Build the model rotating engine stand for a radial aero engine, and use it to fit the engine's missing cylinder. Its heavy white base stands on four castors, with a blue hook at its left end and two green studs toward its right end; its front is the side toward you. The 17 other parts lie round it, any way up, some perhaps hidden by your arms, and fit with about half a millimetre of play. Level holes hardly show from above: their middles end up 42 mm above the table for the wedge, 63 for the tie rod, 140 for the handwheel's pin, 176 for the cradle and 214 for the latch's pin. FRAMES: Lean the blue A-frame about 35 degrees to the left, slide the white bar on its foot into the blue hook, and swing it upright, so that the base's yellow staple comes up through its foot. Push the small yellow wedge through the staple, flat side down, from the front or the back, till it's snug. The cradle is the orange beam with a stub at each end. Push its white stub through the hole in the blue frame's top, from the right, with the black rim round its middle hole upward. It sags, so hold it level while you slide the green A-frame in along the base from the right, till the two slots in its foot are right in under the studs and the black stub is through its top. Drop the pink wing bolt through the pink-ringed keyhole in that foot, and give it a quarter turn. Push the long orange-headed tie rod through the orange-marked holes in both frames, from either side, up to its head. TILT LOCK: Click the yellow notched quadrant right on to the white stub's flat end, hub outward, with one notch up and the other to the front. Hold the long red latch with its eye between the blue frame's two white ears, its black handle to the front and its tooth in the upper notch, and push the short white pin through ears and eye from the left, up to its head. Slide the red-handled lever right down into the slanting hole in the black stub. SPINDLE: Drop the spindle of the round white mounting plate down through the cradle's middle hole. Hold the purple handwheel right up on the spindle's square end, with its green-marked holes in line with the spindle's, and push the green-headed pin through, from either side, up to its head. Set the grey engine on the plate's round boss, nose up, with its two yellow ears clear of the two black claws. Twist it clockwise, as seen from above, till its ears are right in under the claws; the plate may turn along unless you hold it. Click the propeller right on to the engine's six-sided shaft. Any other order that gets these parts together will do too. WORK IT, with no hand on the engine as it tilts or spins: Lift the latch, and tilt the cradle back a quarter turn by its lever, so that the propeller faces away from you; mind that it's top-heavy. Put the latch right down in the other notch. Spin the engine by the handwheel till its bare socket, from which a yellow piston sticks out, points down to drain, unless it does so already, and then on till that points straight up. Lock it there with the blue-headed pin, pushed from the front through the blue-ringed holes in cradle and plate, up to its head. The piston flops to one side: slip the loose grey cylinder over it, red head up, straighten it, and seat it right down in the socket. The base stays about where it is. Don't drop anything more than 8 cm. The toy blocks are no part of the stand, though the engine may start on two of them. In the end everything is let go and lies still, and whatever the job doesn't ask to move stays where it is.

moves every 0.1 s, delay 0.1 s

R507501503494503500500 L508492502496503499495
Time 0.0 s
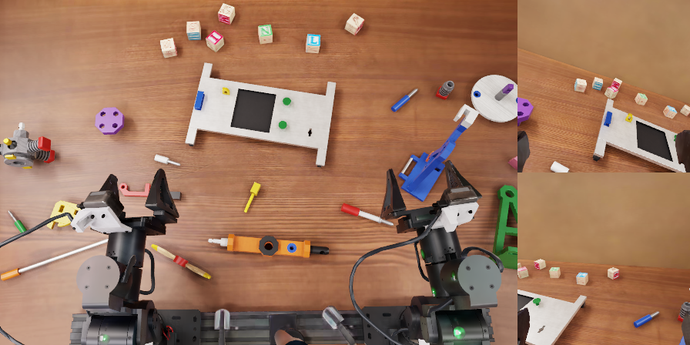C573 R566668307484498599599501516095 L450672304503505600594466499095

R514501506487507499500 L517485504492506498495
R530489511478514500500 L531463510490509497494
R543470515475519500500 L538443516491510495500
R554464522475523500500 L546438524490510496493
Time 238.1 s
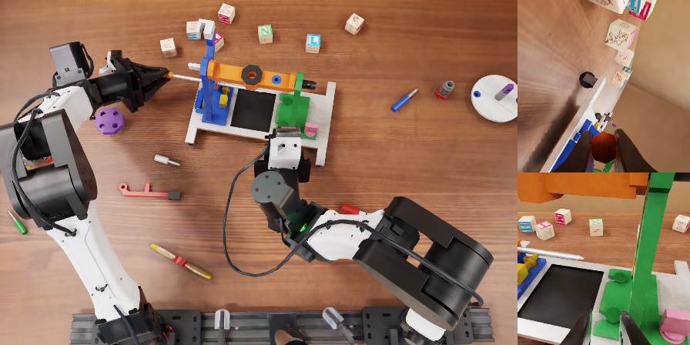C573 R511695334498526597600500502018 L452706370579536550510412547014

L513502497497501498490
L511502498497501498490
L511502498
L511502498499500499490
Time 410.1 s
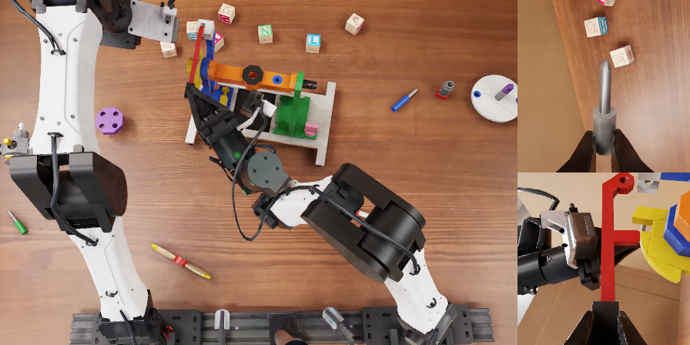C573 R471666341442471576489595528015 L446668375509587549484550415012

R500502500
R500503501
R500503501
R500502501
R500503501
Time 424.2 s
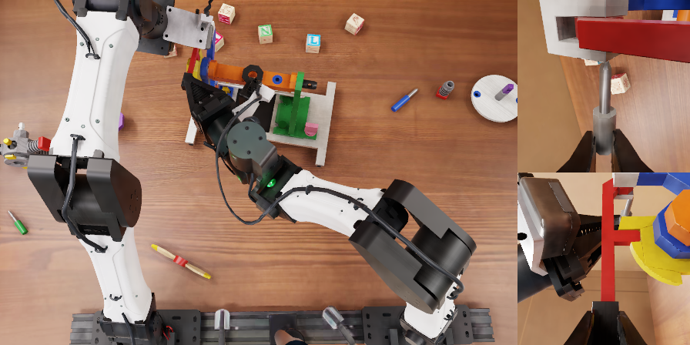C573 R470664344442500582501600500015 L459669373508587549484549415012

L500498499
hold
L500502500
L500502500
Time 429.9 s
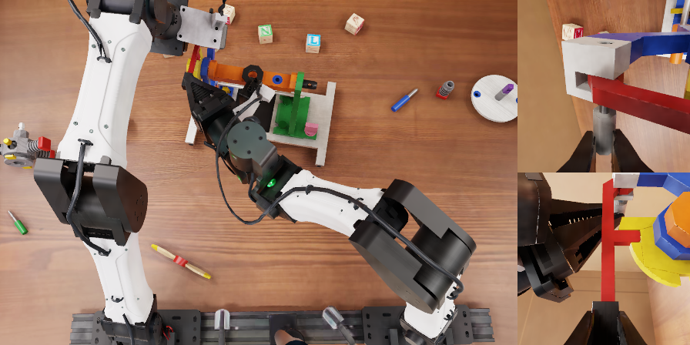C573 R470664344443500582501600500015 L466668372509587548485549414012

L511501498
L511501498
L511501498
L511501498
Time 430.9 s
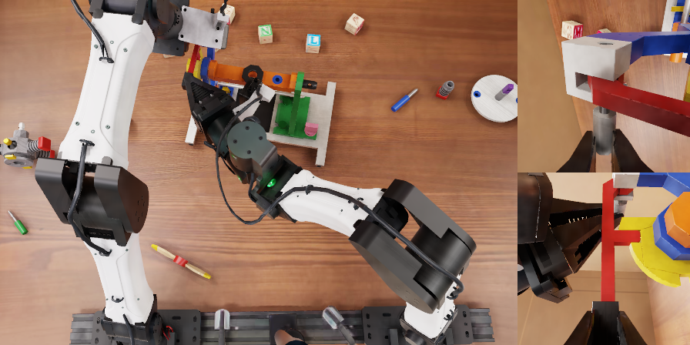C573 R470664344443500582501600500015 L466668372507587549485549414012

L510501498
L510501498
L510501498500502498490
L510501498500502498490
L510501498500502498490
R501499500 L504501499500502497490
R501497501501501502490 L498501499500502497490
R499497499 L499501499500502497490
R498499497500500501490 L500501499500503497490
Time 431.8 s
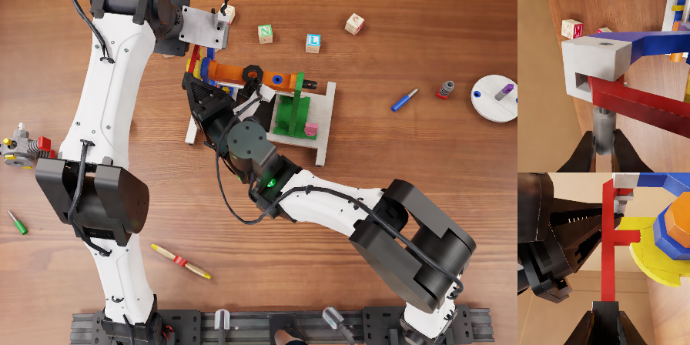C573 R470664344443500582501600500015 L465668372507587549485549414012

R499499497 L500501499499503497490
R500499498 L500501499499503497490
R501499500 L500501500500503497490
R502499503 L500501500500503497490
R502500503 L500501499499502497490
R501499502 L498500499
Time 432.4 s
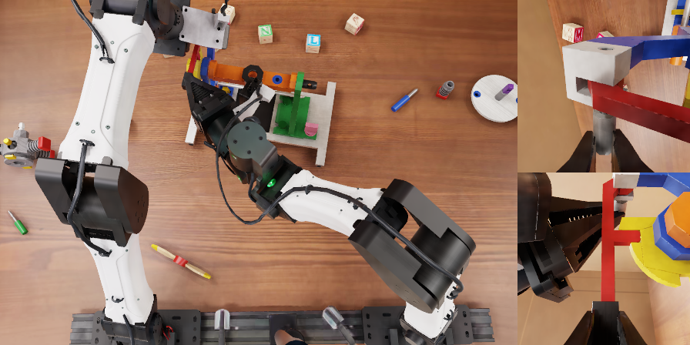C573 R470664344443500582501600500015 L467668372510587548485549414012

R499499499 L496500500
R498499497 L496500500
R499498498 L496500500
R501498501 L498500499
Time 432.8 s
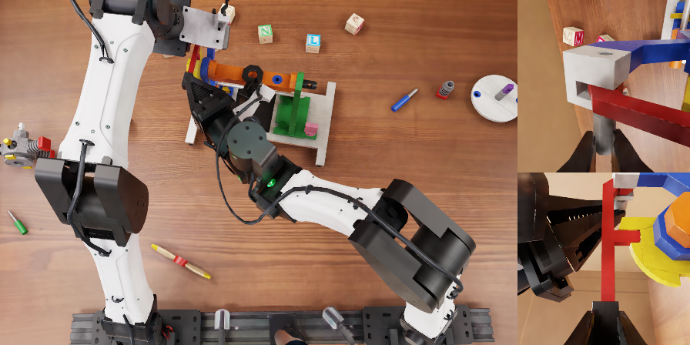C573 R470664344443500582500600500015 L467668372510587548485549414012

R501498501 L501500499
R501498500 L504500499500500501490
R500498500 L506500499
L506500499
L507500499
L507500499
L507500499
L507500499
L507500499
L506500499
L506500499
L504500499
hold
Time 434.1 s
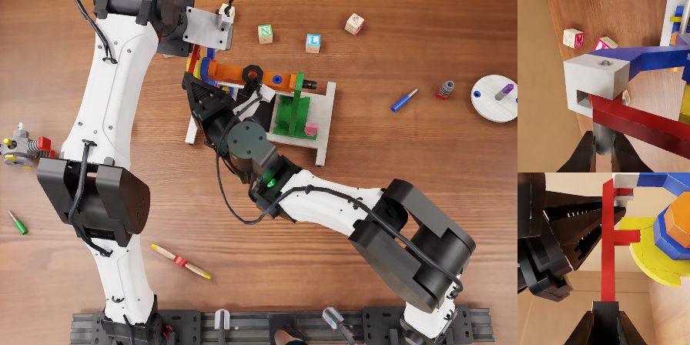C573 R470664344443500582500600500015 L468668371509587549484549414012

hold
hold
hold
R500499500501500501516 L501500500500500499516
R500499500501500501516 L501500500500500499516
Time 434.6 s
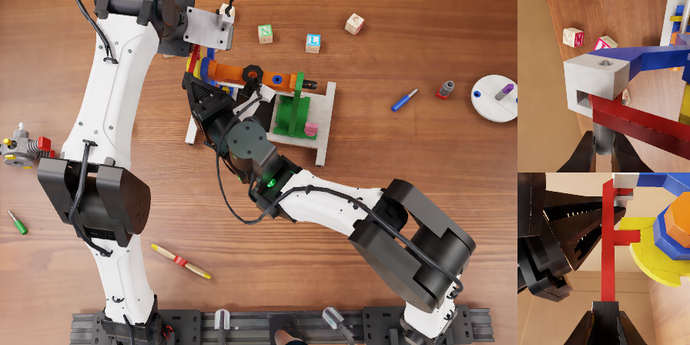C573 R470664344443499582499600500018 L468668371509587549484549414014

R500500500500500500512 L501500500500500500512
R500503500 L494500501
R500503500 L494500501
R500503500 L494500501
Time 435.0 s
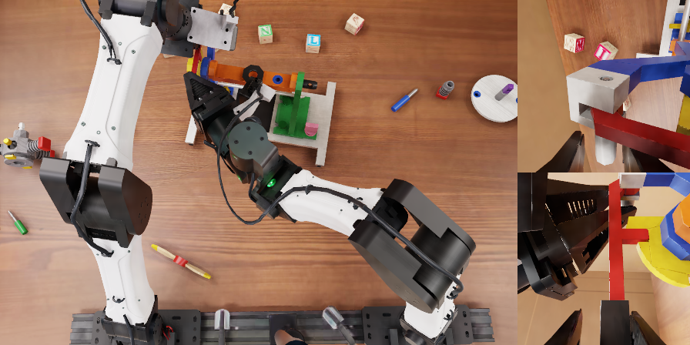C573 R470663344443498582498600501030 L470668371510587549484550415026

R501504500 L492500501
R501505501499500498500 L490501501
R504505494 L490495497
R506503487 L490490493
R507502487 L491489493
R508495486 L491483494
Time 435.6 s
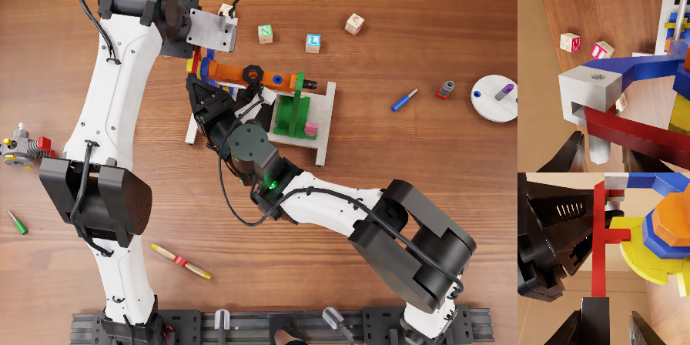C573 R472666343443502582501600499030 L469668370510588546484547413026

R508493485 L491479494
R508493484 L491476494503499500500
R507493485 L491475494504499500500
R506493487 L490475495504499500500
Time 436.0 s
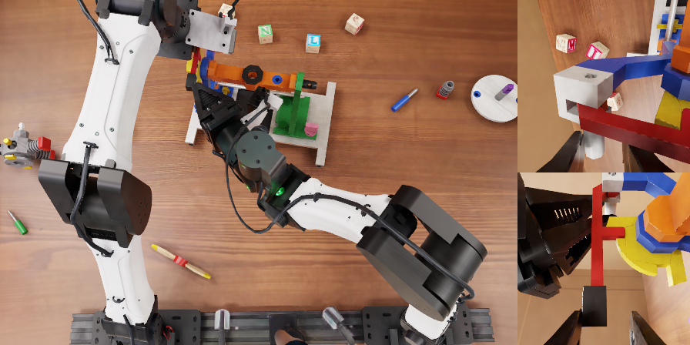C573 R474666340442502582501600499030 L469667368511589545484546413026

R506493488 L490475496504499501500
R506493488 L490475497505498501500
R506492488 L490476498505498501500
R504492490 L489481499505498501500
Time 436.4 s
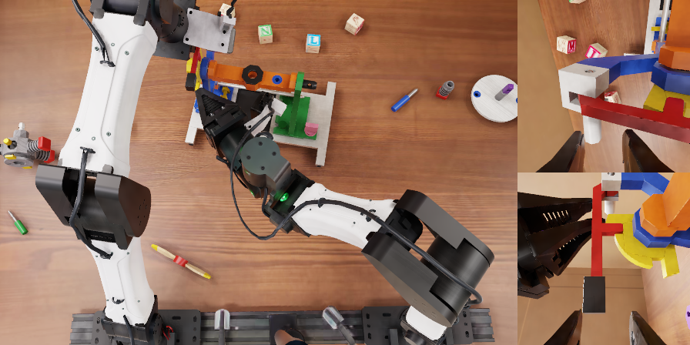C573 R476666338442502582501600499030 L470664366511589544484546413026

R503492492 L489482500505498501500
R502493494 L489483501505498501500
R503493494 L490484501505498502500
R502493494 L490485501504498502500
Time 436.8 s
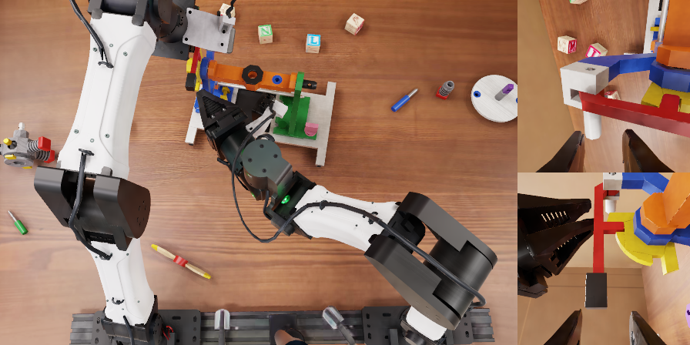C573 R476666337442502582501600499030 L470663366511589545484546413026

R502493494 L489485501504498502500
R502494496 L491486501504498502500
R502497498 L491490500503499502500
L492494501502499502500
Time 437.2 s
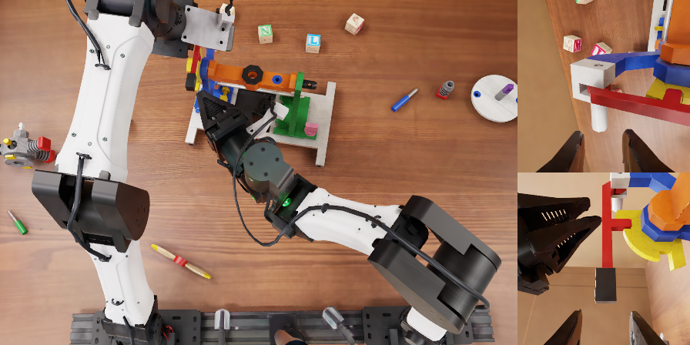C573 R476664336443500582500600500030 L469659366511587548484549414026

L493499502
L496502502
L498502501
L500502501
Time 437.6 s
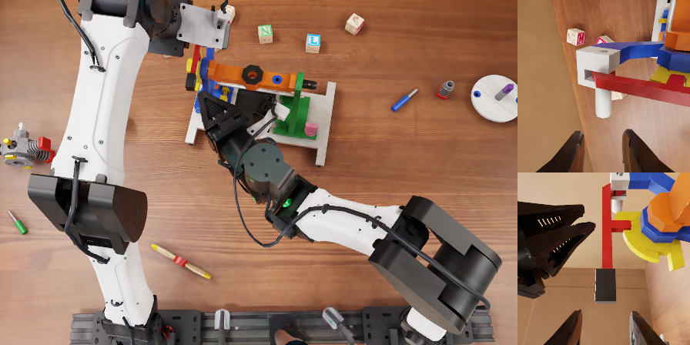C573 R476664336443500582500600500030 L467659366510587548485549414026

L500502501
L500502501
L500502501
L500502501
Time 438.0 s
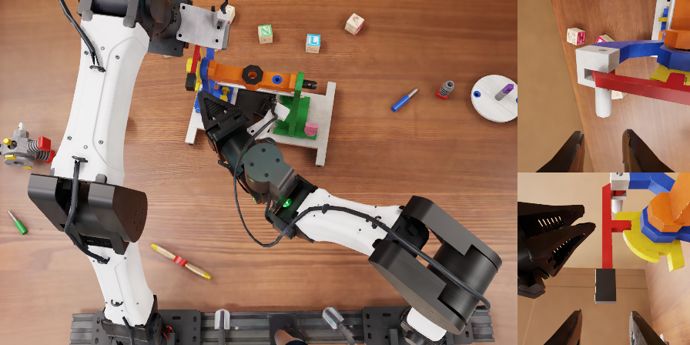C573 R476664336443500582500600500030 L467659366510587549484550415026

L500502501
hold
L501502500
L501502500
L501502500
L500502500
R512500502501502496500 L502492490499500499500
R525500504502504493500 L505482481499501498500
R544497515503507485500 L515473460498503492505
R557497526504510478500 L526463444500505486505
R569495534505512474500 L542476432498507478505
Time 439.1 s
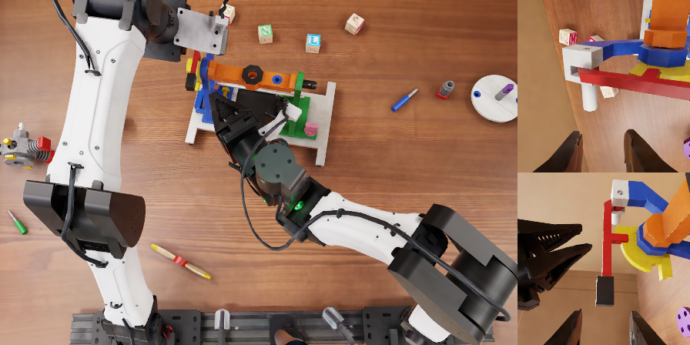C573 R487664338448506586513599501030 L468654358513588547485548414030

R571494533505511471500 L557496430494510473500
R572496528503509469500 L567524438488512470500
R573496524502508468500 L569541443483512469500
R573495518501507469500 L569550448481512469505
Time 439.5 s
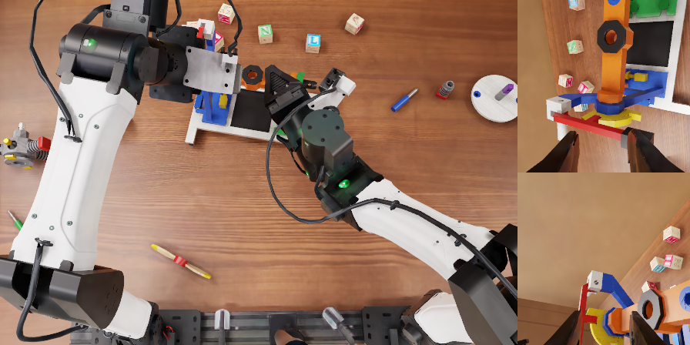C573 R513661348465517592543590499030 L483656340538582543488550414032

R574496514499506469500 L568550448479513470505
R574496507497505469500 L567548449478513471500
R574494502497504469500 L565548449477514471500
R573490495497503470500 L563549448475514473500
